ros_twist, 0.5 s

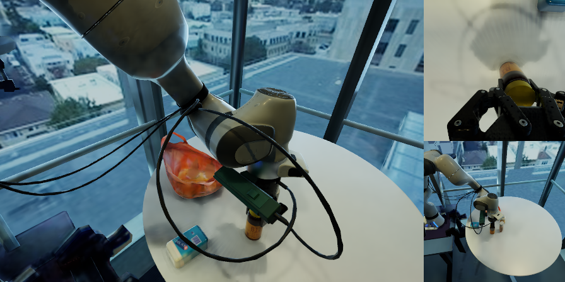R 520 -238 72, -1 -1 -100, 18 98 -1, 47. Camera 173 -380 546, 63 55 -55, 66 -75 0

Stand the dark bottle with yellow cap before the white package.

twist: {linear: {x: 0.000, y: -0.001, z: -0.001}, angular: {x: 0.00, y: 0.00, z: 0.00}}
gripper: {position: 0.007}
